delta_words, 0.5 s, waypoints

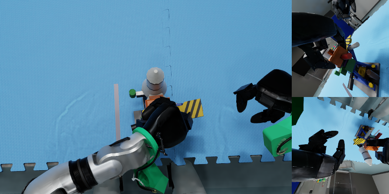R 221 852 223, -32 93 -18, -78 -15 61, 23, tips -2 67 134, -3 98 132, -43 38 56. L 33 895 220, -20 75 63, -97 -9 -21, 56, tips 8 -53 136, 5 -115 137, -37 -38 67. Camera 1040, 0 96 29, 100 0 0

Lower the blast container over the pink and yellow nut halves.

R right 0 tipaway 0 open 6t500500500i500499500m500500500 L left 1 down 2 tipleft 1 open 26t498509500i499495500m500500500
